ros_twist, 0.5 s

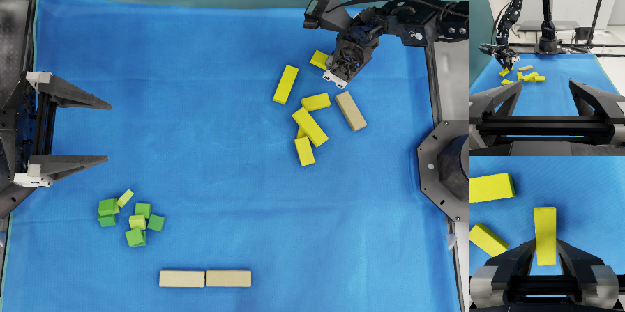R 228 -221 28, 9 16 -98, 88 -47 1, 27. L 0 181 278, 0 -99 -10, -100 -1 1, 68. Camera -158 8 801, 23 -2 -97, 0 -100 2

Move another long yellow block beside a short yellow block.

right_twist: {linear: {x: 0.003, y: 0.003, z: -0.011}, angular: {x: 0.00, y: 0.00, z: 0.00}}
right_gripper: {position: 0.014}
left_twist: {linear: {x: 0.000, y: 0.000, z: 0.000}, angular: {x: 0.00, y: 0.00, z: 0.00}}
left_gripper: {position: 0.068}
